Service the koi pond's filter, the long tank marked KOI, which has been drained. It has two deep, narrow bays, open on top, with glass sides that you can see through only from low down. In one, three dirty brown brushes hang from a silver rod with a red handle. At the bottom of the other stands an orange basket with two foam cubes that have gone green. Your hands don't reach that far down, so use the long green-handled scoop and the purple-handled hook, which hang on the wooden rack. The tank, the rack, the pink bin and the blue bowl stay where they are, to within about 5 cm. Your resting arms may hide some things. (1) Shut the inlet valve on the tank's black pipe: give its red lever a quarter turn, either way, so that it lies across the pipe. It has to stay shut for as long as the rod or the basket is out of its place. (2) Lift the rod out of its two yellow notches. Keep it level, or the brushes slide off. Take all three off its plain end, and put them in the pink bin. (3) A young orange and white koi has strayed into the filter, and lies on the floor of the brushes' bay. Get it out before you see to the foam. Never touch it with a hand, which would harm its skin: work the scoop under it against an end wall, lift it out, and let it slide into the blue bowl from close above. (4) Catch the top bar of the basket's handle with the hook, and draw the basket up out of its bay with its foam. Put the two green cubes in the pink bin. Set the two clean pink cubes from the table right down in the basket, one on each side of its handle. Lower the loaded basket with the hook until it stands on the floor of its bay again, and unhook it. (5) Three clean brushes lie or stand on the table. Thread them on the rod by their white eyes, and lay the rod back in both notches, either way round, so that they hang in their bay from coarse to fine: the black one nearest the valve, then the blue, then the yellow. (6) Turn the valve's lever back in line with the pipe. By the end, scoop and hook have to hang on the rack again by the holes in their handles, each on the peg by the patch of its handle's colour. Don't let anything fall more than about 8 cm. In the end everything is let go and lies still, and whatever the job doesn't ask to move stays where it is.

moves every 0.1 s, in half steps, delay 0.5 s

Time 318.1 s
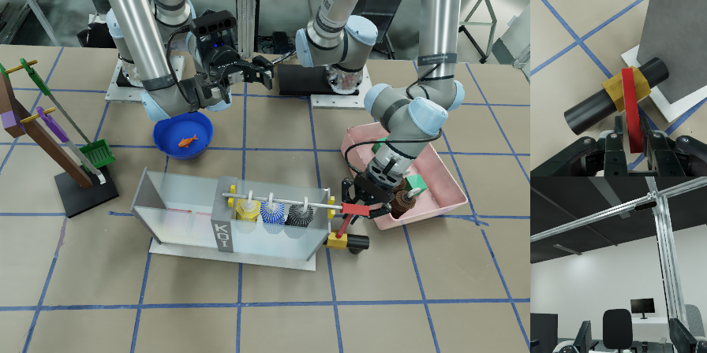C560 R501589340539467414410504457078 L568673317468587463425500566019

L514498474498568501500
L513500472500568500500
L512500473500566500500
L509500471500566500500
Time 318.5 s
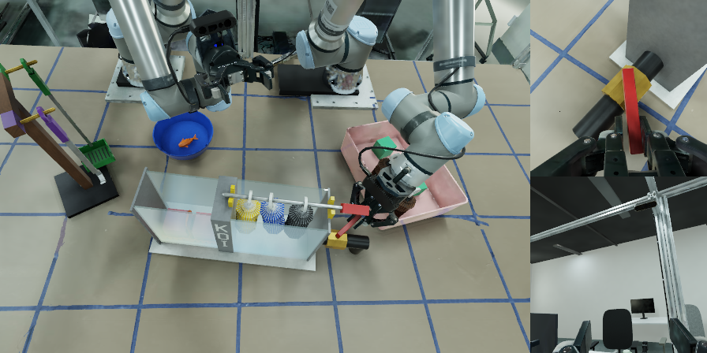C560 R501589340539467414410504457078 L570673314459587473446500584019

L507500472500566500500
L505500471500566500500
L501500474500558500500
L501500478500550500500
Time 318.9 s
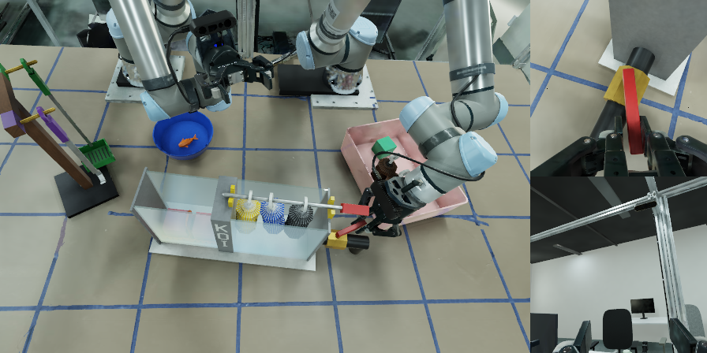C560 R501589340539467414410504457078 L571673311453587486472500596019

L501500485500536500500
L501500491500522500500
L502500495500512500517
L501500497500506500517
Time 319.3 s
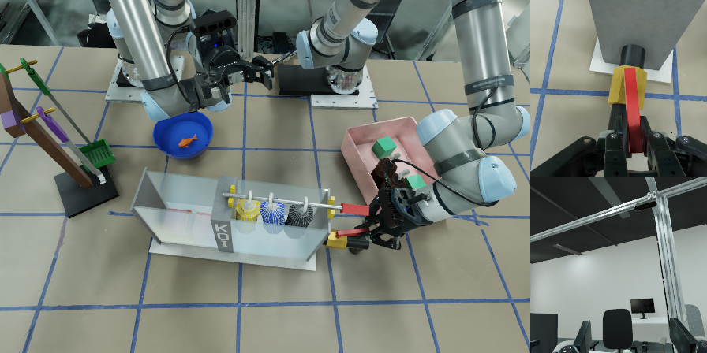C560 R501589340539467414410504457078 L572673308451587499498500600019

L501500497500504500517
L502500499500502500517
hold
hold
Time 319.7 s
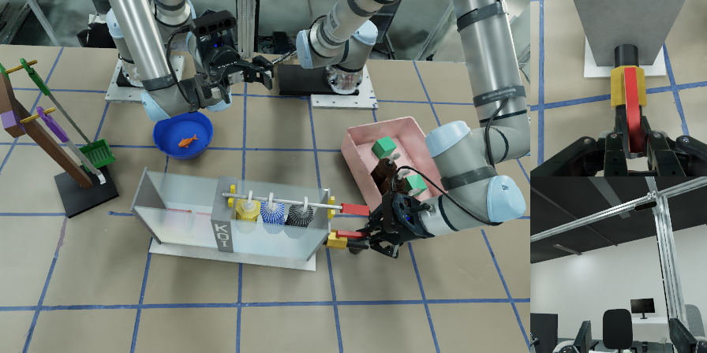C560 R501589340539467414410504457078 L572673306451587506512500599019

hold
hold
hold
hold
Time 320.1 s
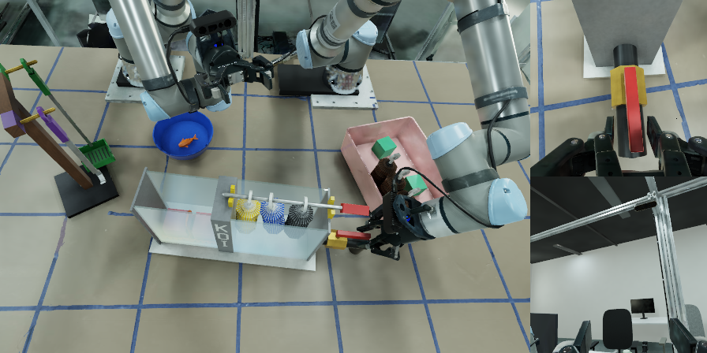C560 R501589340539467414410504457078 L572673306451587507514500599036

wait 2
L511484500500496500500
L521466499500494500500
L536436500500492500540
L550408497498490501540
L550406497498492501540
L547412496498494501540
L533436497498498501537
L520456497500498500522
L512474498500500500510
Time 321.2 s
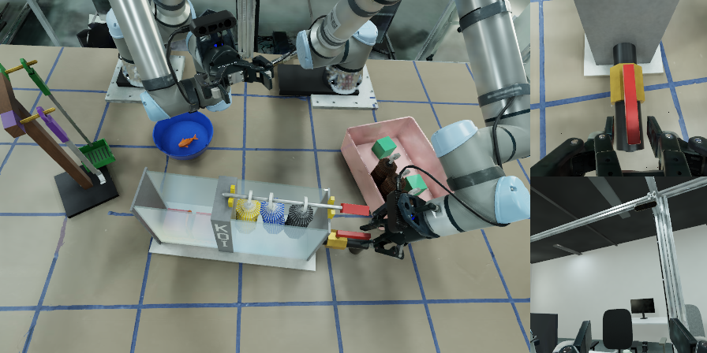C560 R501589340539467414410504457078 L575669306451587506512500599037

L506484498500500500510
L504490499
L502492499
L500494500
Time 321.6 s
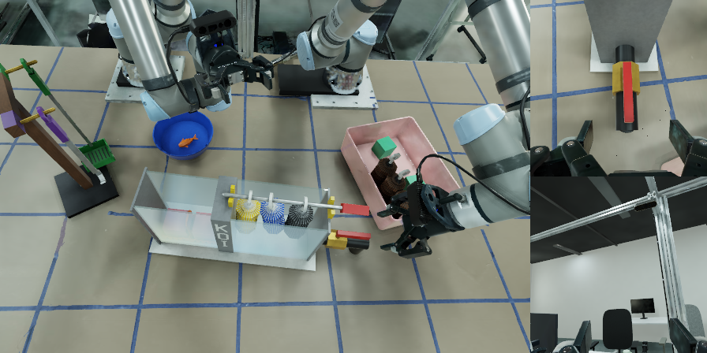C560 R501589340539467414410504457078 L580660306451587505509500600077

L500496500
L500496500
hold
hold
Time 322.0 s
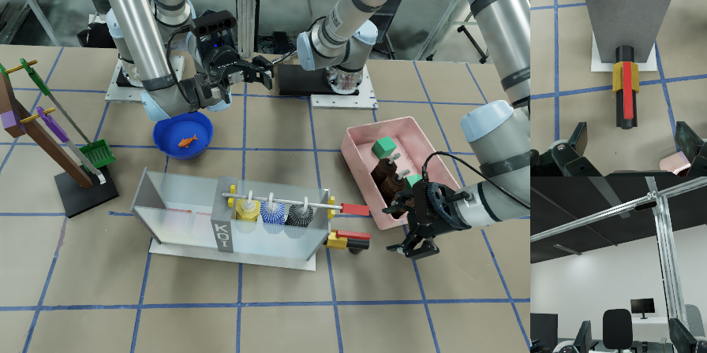C560 R501589340539467414410504457078 L581659305451587505509500600087

hold
hold
hold
hold
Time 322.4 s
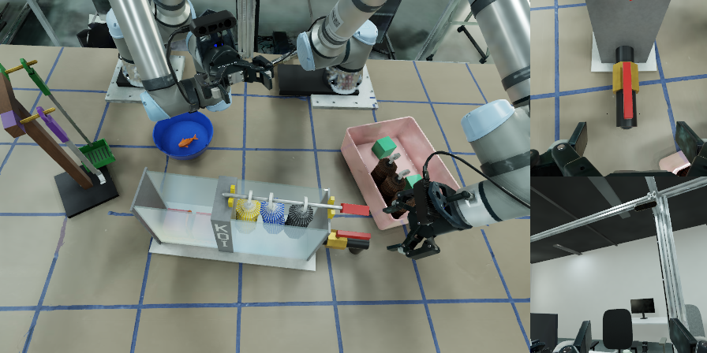C560 R501589340539467414410504457078 L581659306451587505509500600087

hold
hold
hold
hold
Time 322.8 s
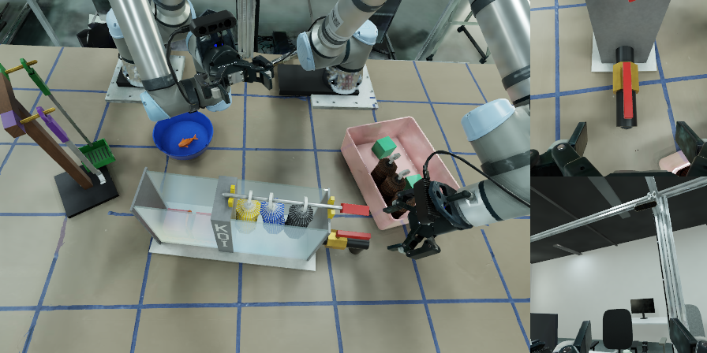C560 R501589340539467414410504457078 L581658306451587505509500600087

hold
hold
hold
hold
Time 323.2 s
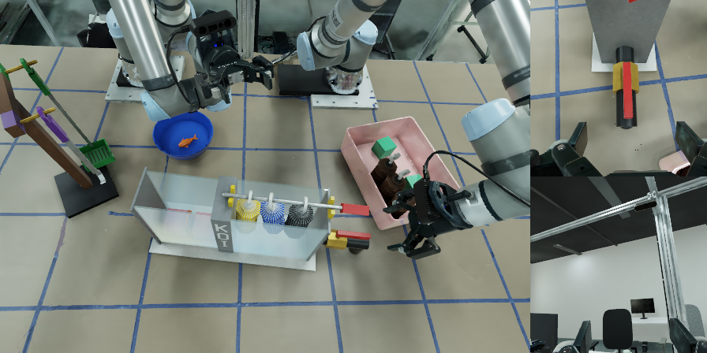C560 R501589340539467414410504457078 L581658305451587505509500600087

done
